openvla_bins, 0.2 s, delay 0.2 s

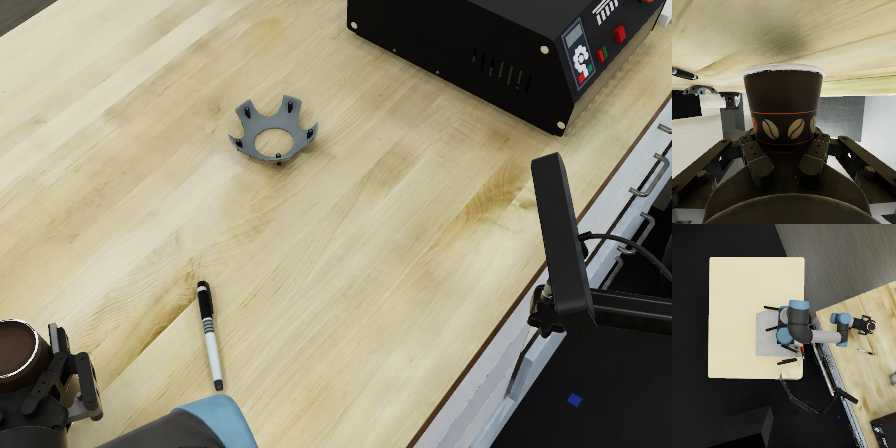R -296 115 753, -32 -68 66, -95 25 -20, 67. Camera 773, 1 -61 -79

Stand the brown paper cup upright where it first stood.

139 123 128 120 112 150 201
